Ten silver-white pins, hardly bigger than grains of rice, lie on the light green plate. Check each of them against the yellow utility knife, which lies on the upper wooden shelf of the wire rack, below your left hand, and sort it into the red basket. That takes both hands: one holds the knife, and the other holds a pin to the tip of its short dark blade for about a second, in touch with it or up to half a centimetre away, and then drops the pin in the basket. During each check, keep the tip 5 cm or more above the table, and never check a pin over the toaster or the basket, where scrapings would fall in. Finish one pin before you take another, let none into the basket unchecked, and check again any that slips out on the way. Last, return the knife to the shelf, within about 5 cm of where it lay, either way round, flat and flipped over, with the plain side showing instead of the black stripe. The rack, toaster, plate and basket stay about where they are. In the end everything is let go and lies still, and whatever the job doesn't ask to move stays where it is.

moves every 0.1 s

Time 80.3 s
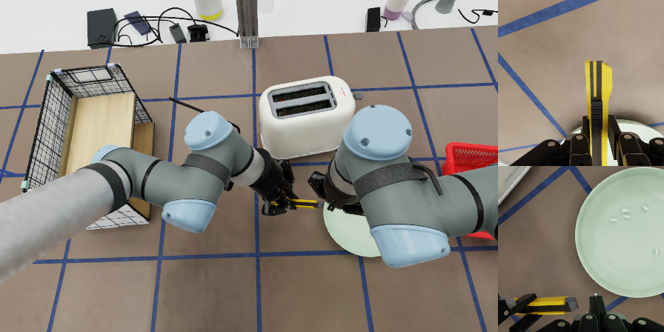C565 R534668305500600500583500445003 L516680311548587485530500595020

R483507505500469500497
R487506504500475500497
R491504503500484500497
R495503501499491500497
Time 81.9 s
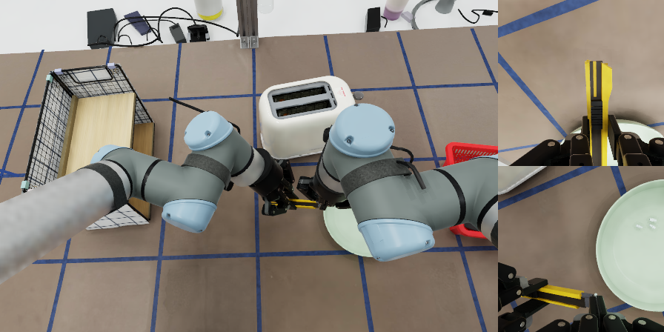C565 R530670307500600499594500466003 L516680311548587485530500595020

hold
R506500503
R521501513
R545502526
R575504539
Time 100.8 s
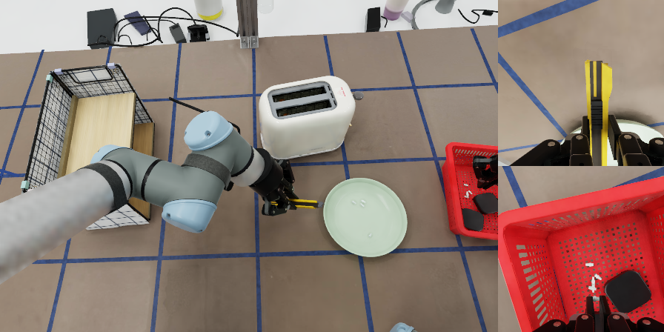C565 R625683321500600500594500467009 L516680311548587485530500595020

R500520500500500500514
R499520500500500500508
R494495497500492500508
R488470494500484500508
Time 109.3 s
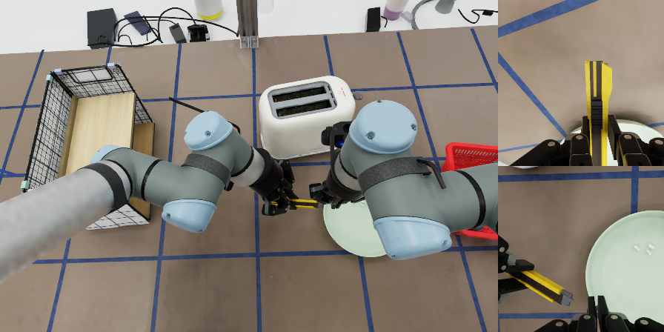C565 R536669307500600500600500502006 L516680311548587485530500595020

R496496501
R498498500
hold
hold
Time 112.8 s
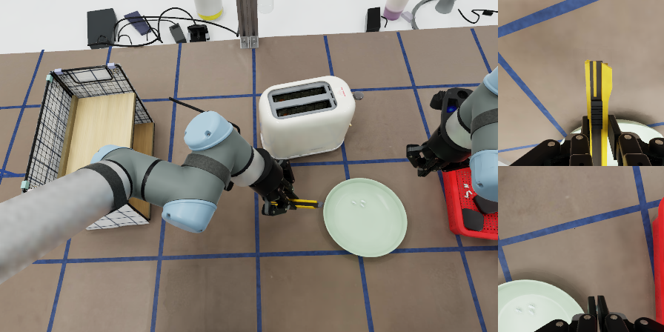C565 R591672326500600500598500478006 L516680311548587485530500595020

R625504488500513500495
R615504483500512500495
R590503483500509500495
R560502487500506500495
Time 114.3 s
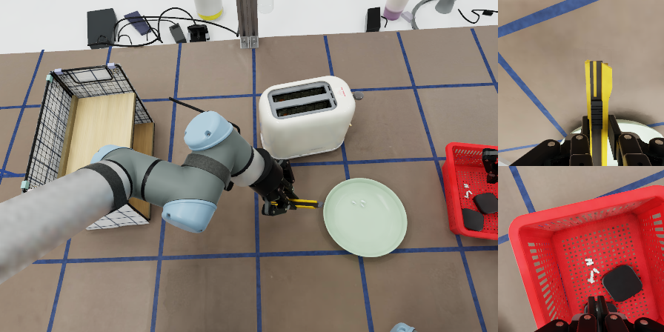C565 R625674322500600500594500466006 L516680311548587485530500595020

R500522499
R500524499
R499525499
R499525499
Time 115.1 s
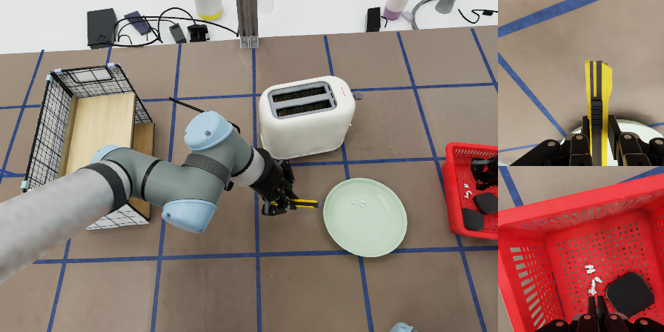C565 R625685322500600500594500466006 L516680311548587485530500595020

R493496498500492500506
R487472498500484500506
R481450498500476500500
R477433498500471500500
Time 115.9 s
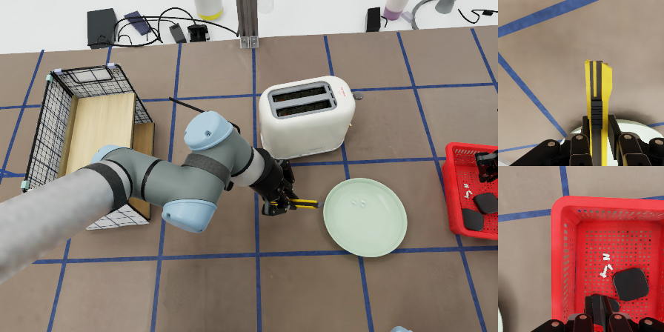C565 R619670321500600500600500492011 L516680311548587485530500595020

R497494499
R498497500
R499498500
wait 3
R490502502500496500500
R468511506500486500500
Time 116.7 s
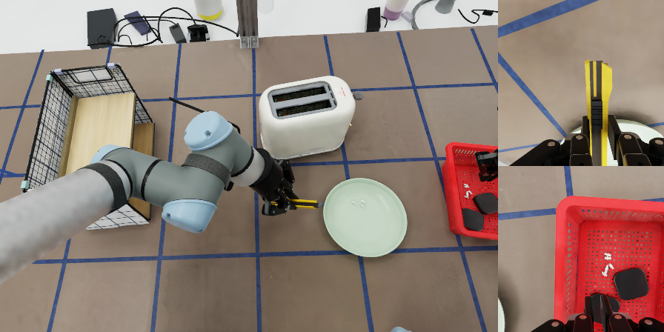C565 R618669321500600500600500495011 L516680311548587485530500595020

R435524510500472500500
R400538509500457500500
R371549503500445500500
R392541499500454500500
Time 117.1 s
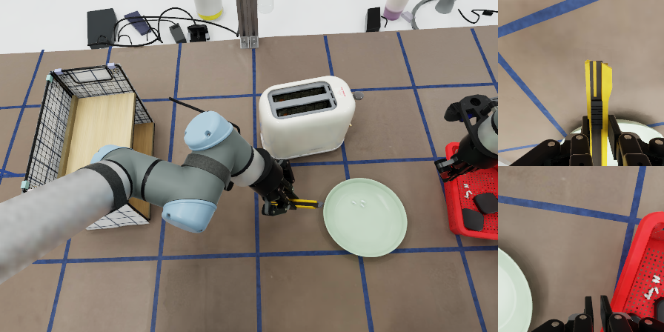C565 R602675324500600500598500520011 L516680311548587485530500595020

R383543489500450500500
R384542479500449500500
R387540473500450500500
R406534473500458500500
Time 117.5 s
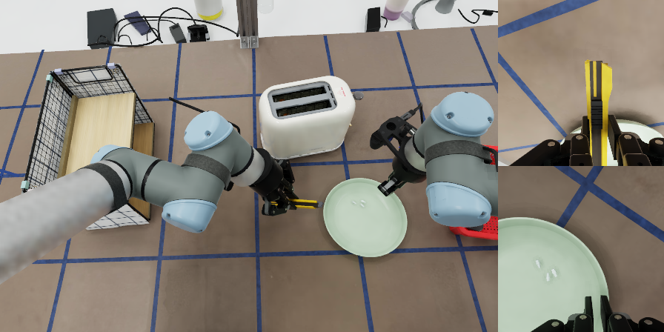C565 R570686320500600500578500563011 L516680311548587485530500595020

R435524478500471500500
R462515485500483500500
R480508491499491500500
R491505495499496500500
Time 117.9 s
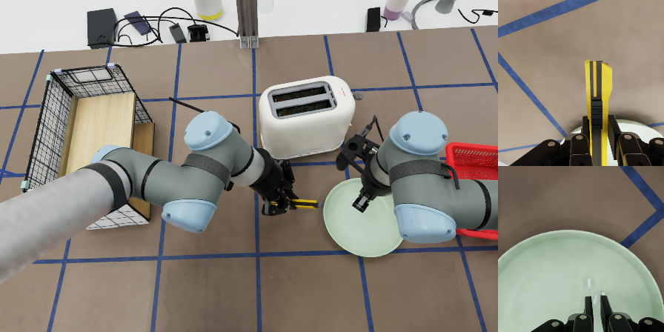C565 R558690316500600500565500576011 L516680311548587485530500595020

R496503497
R499502498
R500502499
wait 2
R498503501500497500500
R497505501500495500500
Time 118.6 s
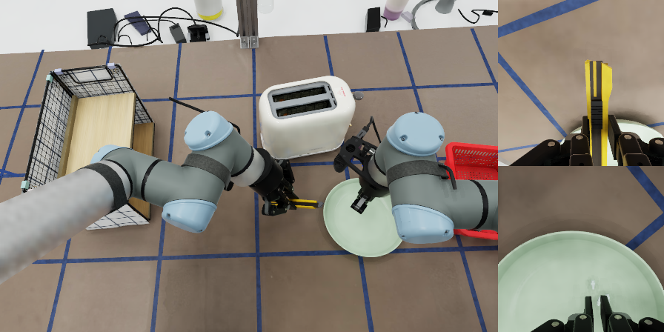C565 R557691316500600500563501577011 L516680311548587485530500595020

R496507502500493500500
R495508503500492500500
R495508503500492500500
R496507504500493500500
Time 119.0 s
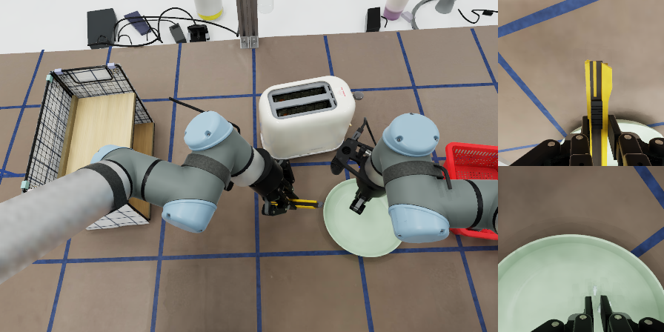C565 R556693317500600499558501581011 L516680311548587485530500595020

R496506503500494500500
R497506503500494500500
R497505503500495500500
R498505502500496500500
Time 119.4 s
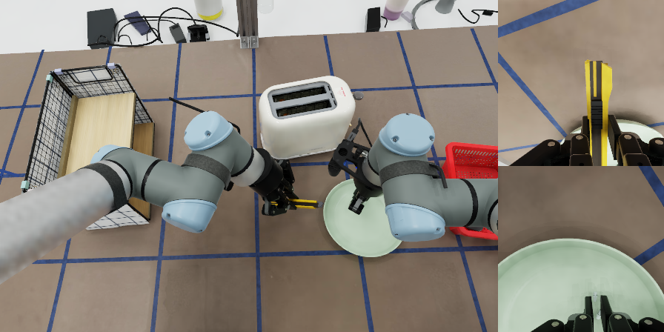C565 R555694317500600499554501584011 L516680311548587485530500595020

R498505501
R499505501
R499505500
R500505500
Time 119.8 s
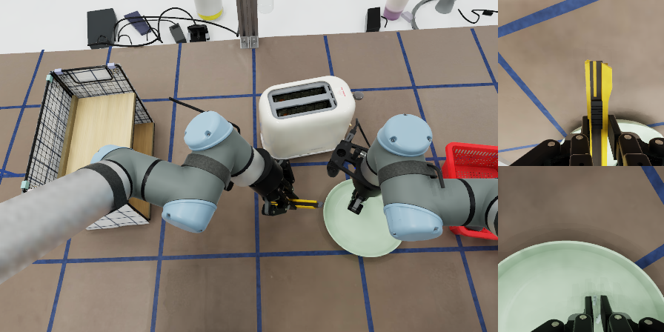C565 R555695318500600500553501585011 L516680311548587485530500595020

R500505500
R500505499
R500505499
R500505499
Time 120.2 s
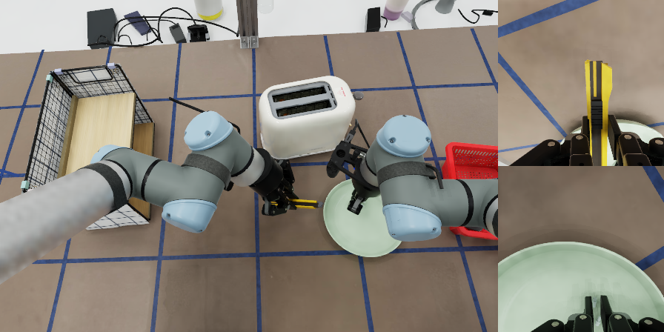C565 R555696318500600500553501585011 L516680311548587485530500595020

R500505499
R500505499
R500505499
R500504499
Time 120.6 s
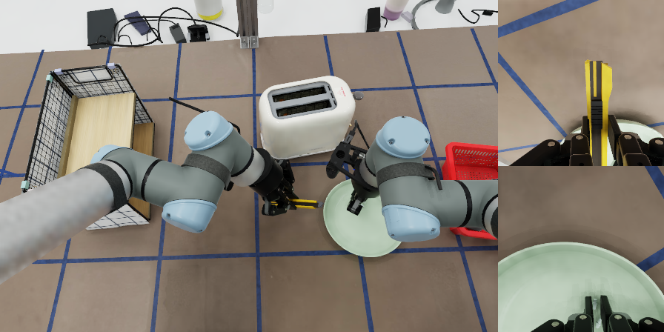C565 R555697318500600500553501585011 L516680311548587485530500595020

R500503499
R500502499
R500502499
hold
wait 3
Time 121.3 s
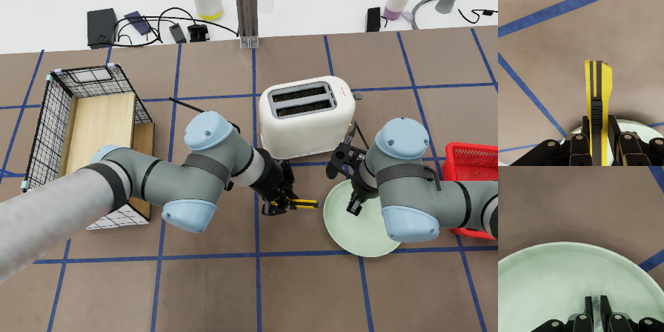C565 R555697318500600499553501585011 L516680311548587485530500595020

R500501500500500500488
R500501500500500499488
R500500500500500500489
hold
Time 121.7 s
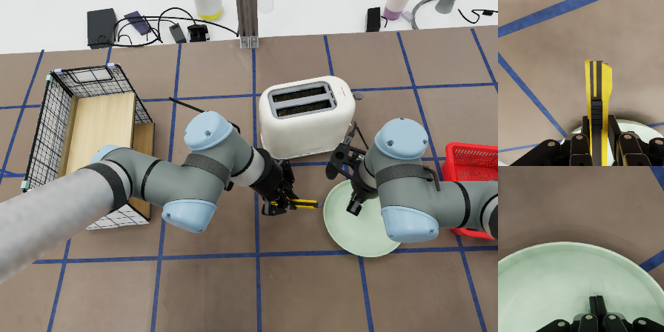C565 R555698317500600499553501585003 L516680311548587485530500595020

hold
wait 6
R493484496500507499497
R486469492500513499497
R476455487500519499497
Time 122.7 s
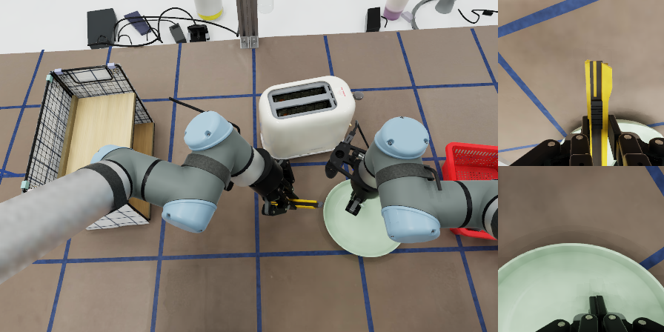C565 R553695317500600499557501582003 L516680311548587485530500595020

R468447483501523500497
R462443480501525500497
R459441478501526500497
R457440476500526500497
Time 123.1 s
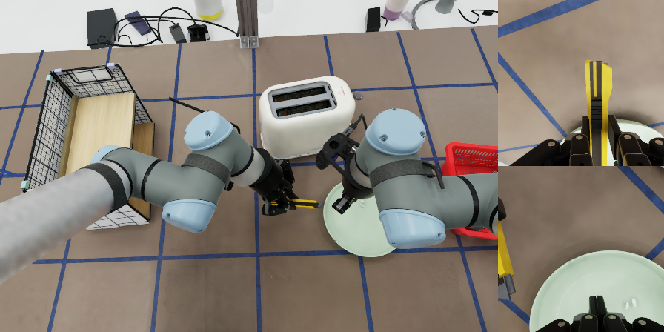C565 R545681312500600500572500569003 L516680311548587485530500595020

R457440476500527500497
R467454481500520500497
R478468487500514500497
R487482493500508500497
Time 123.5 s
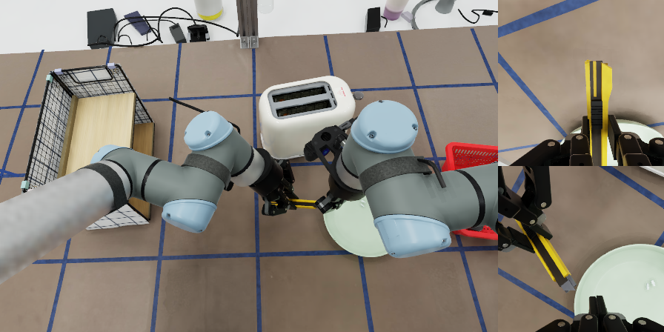C565 R537670308500600500583500556003 L516680311548587485530500595020

R494491497500504500497
R497496499
R498498500
hold
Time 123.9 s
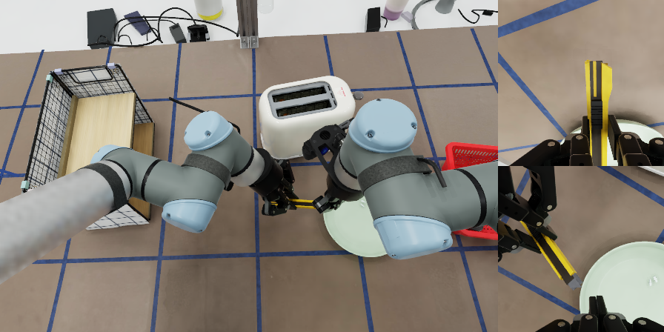C565 R536668307500600499585501553003 L516680311548587485530500595020

hold
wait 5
R499501500500502500497
R496502501500508500497
R492504503500516500497
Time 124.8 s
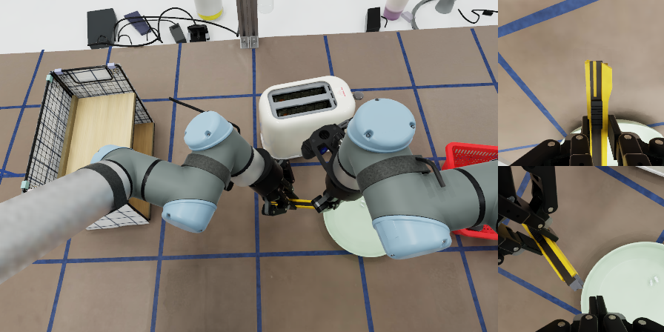C565 R535668307500600500585501552003 L516680311548587485530500595020

R488505504500523500497
R486505505500526500497
R487505504500523500497
R490503503500517500497
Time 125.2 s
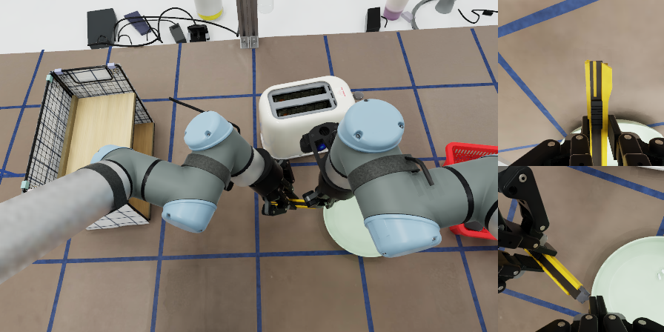C565 R533669308500600500593500536003 L516680311548587485530500595020

R494502502500511500497
R497501501500506500497
hold
hold
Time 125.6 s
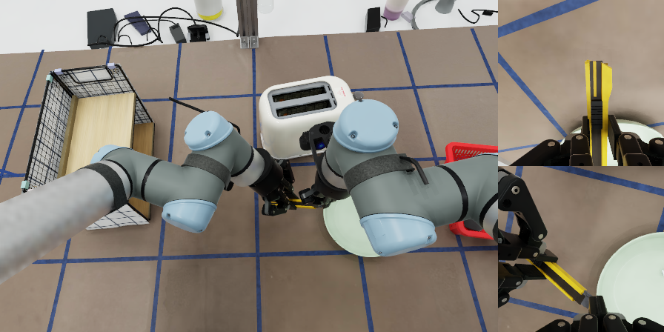C565 R531670308500600500596500527003 L516680311548587485530500595020

hold
hold
hold
hold
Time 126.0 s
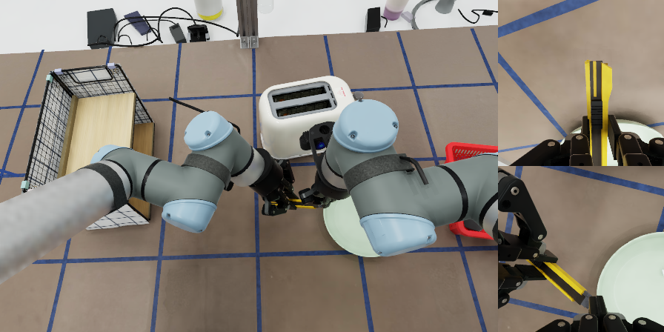C565 R531670308500600500596500527003 L516680311548587485530500595020

hold
hold
hold
hold
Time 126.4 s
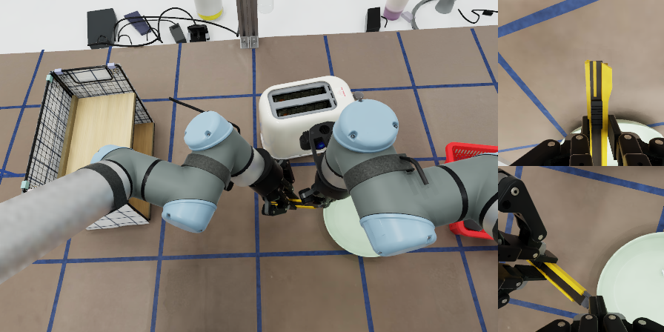C565 R531670308500600500596500527003 L516680311548587485530500595020

R505500504
R521501513500503500497
R545502525500507500497
R575504538500513500497
R605505546500517500497
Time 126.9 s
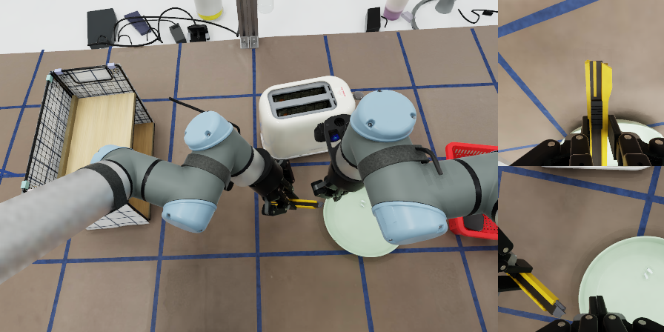C565 R540670313500600500598500522003 L516680311548587485530500595020

R632506548500521500497
R609505536500517500497
R624505530500519500497
R635506520500520500497
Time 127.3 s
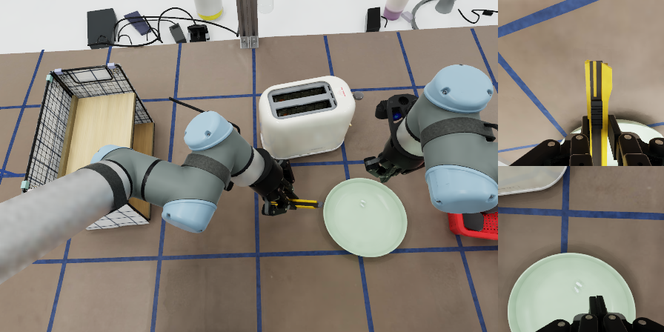C565 R565671323500600500600500508003 L516680311548587485530500595020

R609504513500516500497
R621505505500518500497
R624504496500518500497
R626504489500519500497
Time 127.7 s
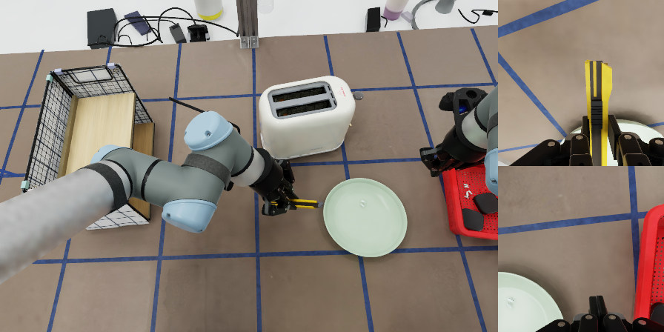C565 R598673326500600500600500491003 L516680311548587485530500595020

R616503484500517500497
R591503484500513500497
R560502487500509500497
R535501491500505500497
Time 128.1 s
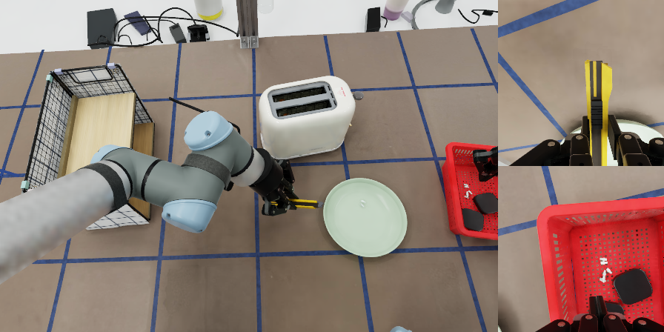C565 R622673322500600500598500479003 L516680311548587485530500595020

R518500495
R509500498
R504500499
R502500500
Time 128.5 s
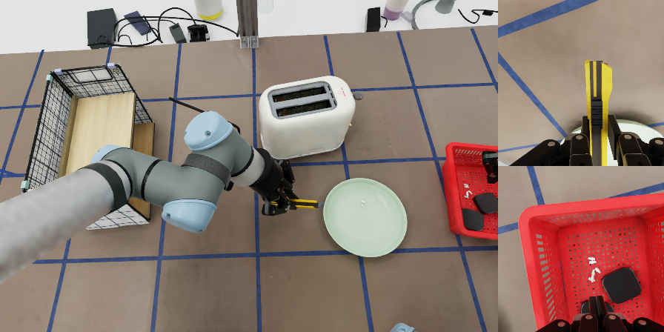C565 R625674321500600500597500478003 L516680311548587485530500595020

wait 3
R501506500
R501512500
R501518500
R500522499
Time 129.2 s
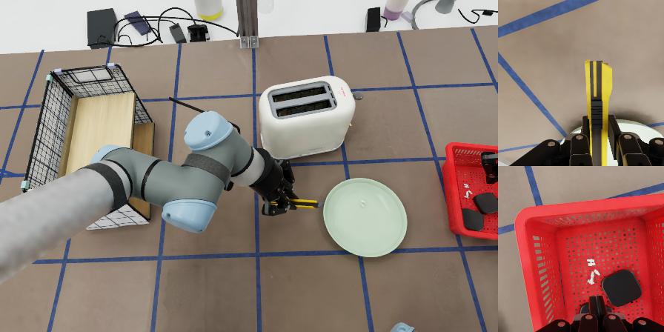C565 R625676322500600500597500478003 L516680311548587485530500595020

R500524499
R499525499
R499525499
R499525499
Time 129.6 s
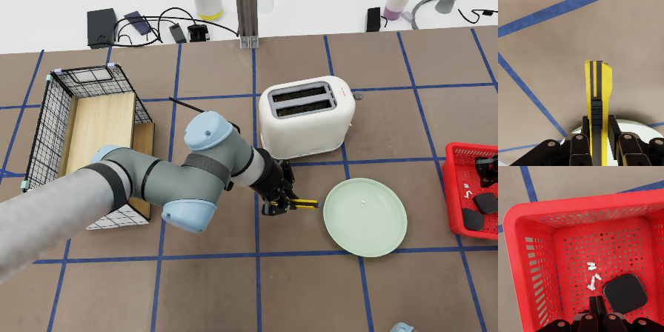C565 R625681322500600500597500478003 L516680311548587485530500595020

R499520499
R499520499500500500514
R499520499500500500514
R493496498500508500514
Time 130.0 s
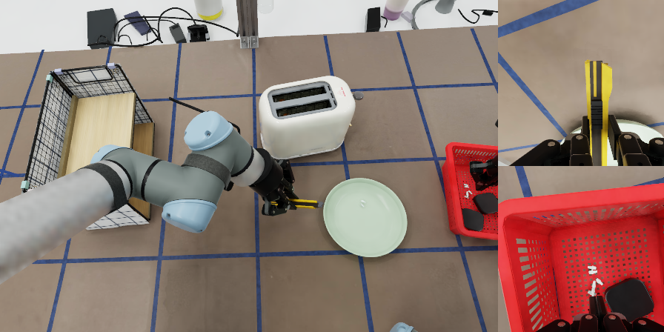C565 R625686322500600500597500477008 L516680311548587485530500595020

R487473497500516500514
R481450496500524500500
R477433496500529500500
R482445497500523500500
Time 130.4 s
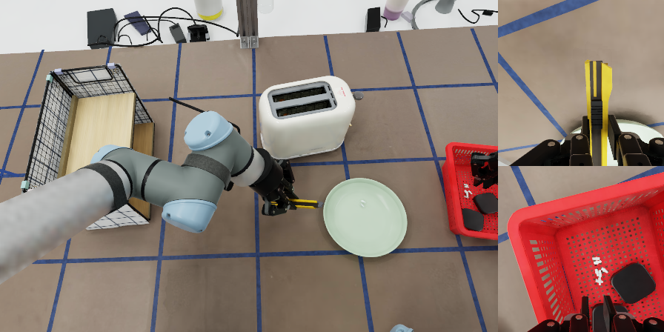C565 R622677321500600500592500461017 L516680311548587485530500595020

R487460497500516500500
R492477498500509500500
R495488499500504500500
R497494499
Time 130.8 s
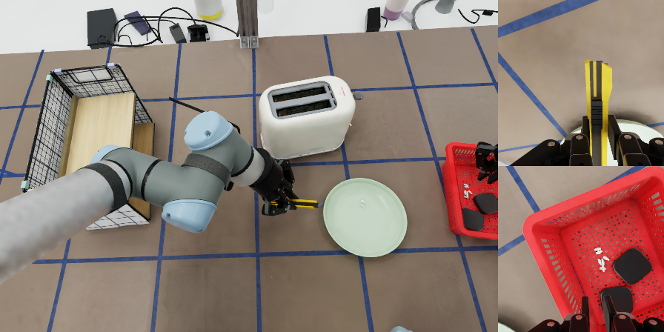C565 R619670321500600500588500452017 L516680311548587485530500595020

R498497500
R499498500
hold
R493502501
R473509504500502500500
R445520506500504500500
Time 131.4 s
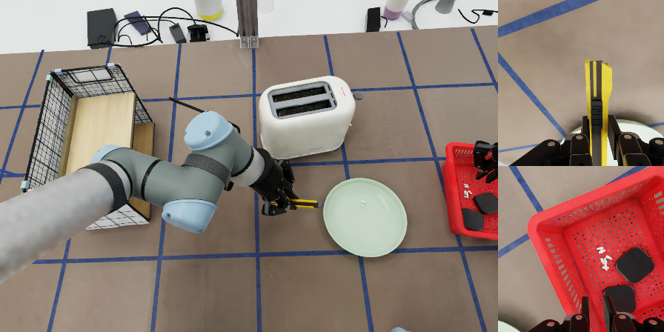C565 R617670321500600500587500451017 L516680311548587485530500595020

R414532505500506500500
R386542500500507500500
R405536497500506500500
R393539489500507500500
